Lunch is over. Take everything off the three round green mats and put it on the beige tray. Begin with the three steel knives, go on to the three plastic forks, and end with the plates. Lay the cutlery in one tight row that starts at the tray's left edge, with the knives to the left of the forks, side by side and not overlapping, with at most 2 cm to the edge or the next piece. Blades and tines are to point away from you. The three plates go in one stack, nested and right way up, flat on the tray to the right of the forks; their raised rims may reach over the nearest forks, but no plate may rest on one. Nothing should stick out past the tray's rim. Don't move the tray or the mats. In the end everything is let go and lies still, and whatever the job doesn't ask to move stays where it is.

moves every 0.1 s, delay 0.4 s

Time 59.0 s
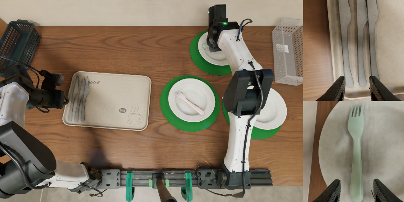C571 R577674387535582546514544411036 L416674313513596524599489488030

L496516494496495504500
L496507495497497503500
L496504497498498503500
L497504497499498502500
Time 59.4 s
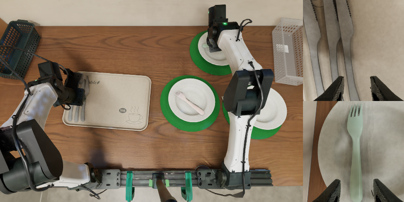C571 R577674387535582546514544411036 L424682317506597522599497489031

L497504497
L498504497
L499502498
hold
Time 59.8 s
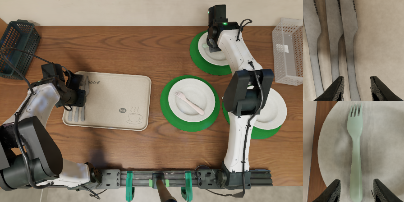C571 R577674387535582546514544411036 L424683316504598521600498491031

hold
L500507501
L499512502500501501500
L500518502
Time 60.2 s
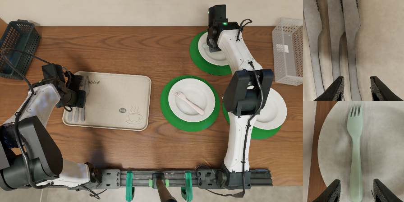C571 R577674387535582546514544411036 L423684316503598521600499492031

L501519502
L501517502
L501515501
L501511501
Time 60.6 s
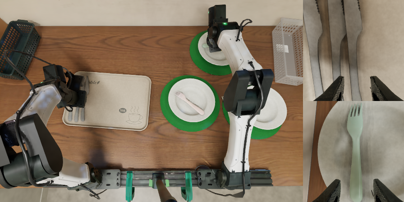C571 R577674387535582546514544411036 L423686317502598521600500492031

L501509500
L501505500
L501502500
hold
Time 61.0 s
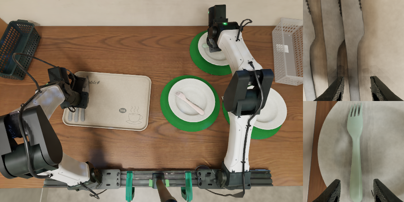C571 R577674387535582546514544411036 L423692317502598521600500491031

hold
L500500501500500499495
L500500501500500499495
L500500501500500500490
